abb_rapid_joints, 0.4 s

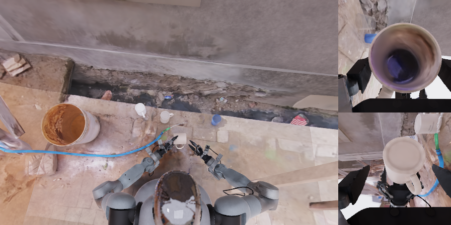R joints -40 38 -50 78 134 -3 -48, 424 -114 260, 68 73 -6, -8 -1 -100, 92. L joints 49 -59 29 -75 -121 4 30, 459 -25 248, 68 -73 -7, 9 -1 100, 81. Camera 75 22 1609, 40 1 -92, 3 -100 0
T_ROB_R: MoveAbsJ [-40.1,38.5,-49.6,77.8,134.4,-3.4,-48.4], vmax, fine, tool0;
T_ROB_R: g_MoveTo 91.8;
T_ROB_L: MoveAbsJ [48.9,-58.8,28.9,-75.1,-121.0,3.7,30.5], vmax, fine, tool0;
T_ROB_L: g_MoveTo 80.7;

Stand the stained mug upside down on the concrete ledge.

T_ROB_R: g_MoveTo 92.1;
T_ROB_L: MoveAbsJ [48.8,-58.7,28.7,-75.7,-121.2,3.8,30.5], vmax, fine, tool0;
T_ROB_L: g_MoveTo 40.2;
